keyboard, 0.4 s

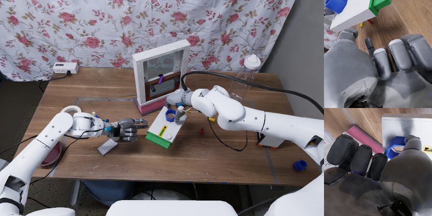R 69 746 509, 6 100 -4, 32 -6 -94, 45, tips -43 -141 234, -40 -198 236, -13 -144 135, 8 -147 132, 29 -154 129. L -55 798 491, 100 -2 2, 2 100 1, 21, tips -58 150 223, -58 179 224, -25 147 126, -5 153 128, 13 161 121. Camera 968, 1 81 59, 100 -2 0

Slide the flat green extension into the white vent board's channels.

R> a9 r2 s45 k1 j1 x45 L> w1 z2
